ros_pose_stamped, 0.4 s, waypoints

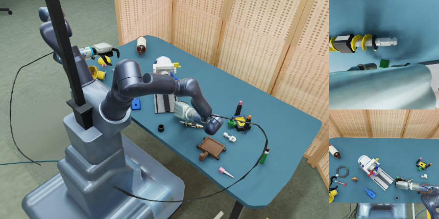R 398 -155 23, 60 3 -80, -27 95 -16, 26, tips -10 92 118, -27 114 147, -30 77 98, -43 78 81, -58 81 72. L 339 373 128, 37 -45 -82, 93 13 35, 57, tips -2 83 129, 14 128 150, 17 78 90, 32 83 76, 51 85 69. Camera -399 -758 994, 52 50 -69, 70 -71 1
right_pose: {position: {x: 0.3981, y: -0.1552, z: 0.0227}, orientation: {x: -0.156, y: 0.936, z: -0.035, w: 0.315}}
right_gripper: {position: 0.0264}
right_thumb: {thumb_x: -0.0104, thumb_y: 0.0919, thumb_z: 0.1185}
right_index: {index_x: -0.0271, index_y: 0.1143, index_z: 0.1471}
right_middle: {middle_x: -0.0297, middle_y: 0.0766, middle_z: 0.0977}
right_ring: {ring_x: -0.0428, ring_y: 0.0783, ring_z: 0.0813}
right_little: {little_x: -0.0584, little_y: 0.0810, little_z: 0.0721}
left_pose: {position: {x: 0.3388, y: 0.3735, z: 0.1277}, orientation: {x: 0.660, y: 0.687, z: -0.036, w: 0.302}}
left_gripper: {position: 0.0574}
left_thumb: {thumb_x: -0.0016, thumb_y: 0.0834, thumb_z: 0.1286}
left_index: {index_x: 0.0143, index_y: 0.1283, index_z: 0.1499}
left_middle: {middle_x: 0.0168, middle_y: 0.0782, middle_z: 0.0904}
left_ring: {ring_x: 0.0318, ring_y: 0.0833, ring_z: 0.0758}
left_little: {little_x: 0.0505, little_y: 0.0855, little_z: 0.0685}

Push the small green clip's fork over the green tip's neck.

right_pose: {position: {x: 0.4054, y: -0.1554, z: 0.0121}, orientation: {x: -0.156, y: 0.936, z: -0.036, w: 0.315}}
right_gripper: {position: 0.0318}
right_thumb: {thumb_x: -0.0102, thumb_y: 0.0922, thumb_z: 0.1179}
right_index: {index_x: -0.0271, index_y: 0.1136, index_z: 0.1469}
right_ring: {ring_x: -0.0429, ring_y: 0.0782, ring_z: 0.0814}
left_pose: {position: {x: 0.3390, y: 0.3735, z: 0.1278}, orientation: {x: 0.660, y: 0.687, z: -0.035, w: 0.302}}
left_gripper: {position: 0.0598}
left_thumb: {thumb_x: -0.0017, thumb_y: 0.0841, thumb_z: 0.1278}
left_index: {index_x: 0.0144, index_y: 0.1276, index_z: 0.1499}
